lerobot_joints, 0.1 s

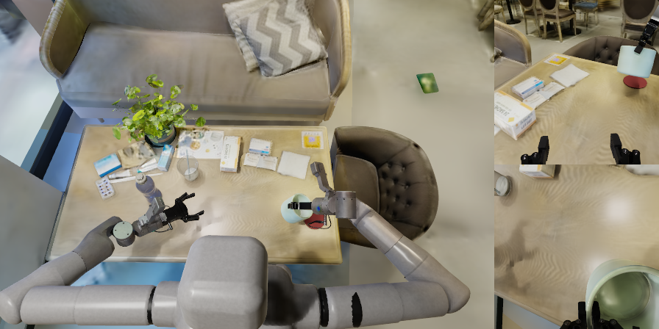R joints 28 77 -42 -123 136 42 -34, 339 -178 185, 25 53 -81, 11 -85 -52, 6. L joints -29 93 72 -119 -61 -24 -22, 336 174 212, 49 -83 -26, -86 -51 0, 69. Camera -7 -39 1275, 43 2 -90, 1 -100 -2
{"right_j1.pos": 27.8, "right_j2.pos": 77.4, "right_j3.pos": -42.5, "right_j4.pos": -123.4, "right_j5.pos": 135.8, "right_j6.pos": 42.0, "right_j7.pos": -33.5, "right_grip.pos": 8, "left_j1.pos": -28.7, "left_j2.pos": 92.8, "left_j3.pos": 71.8, "left_j4.pos": -118.6, "left_j5.pos": -61.2, "left_j6.pos": -24.2, "left_j7.pos": -21.8, "left_grip.pos": 99}

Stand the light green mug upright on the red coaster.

{"right_j1.pos": 30.3, "right_j2.pos": 74.1, "right_j3.pos": -45.3, "right_j4.pos": -126.6, "right_j5.pos": 136.7, "right_j6.pos": 37.6, "right_j7.pos": -54.0, "right_grip.pos": 0, "left_j1.pos": -28.7, "left_j2.pos": 92.8, "left_j3.pos": 71.8, "left_j4.pos": -118.6, "left_j5.pos": -61.2, "left_j6.pos": -24.3, "left_j7.pos": -21.8, "left_grip.pos": 100}
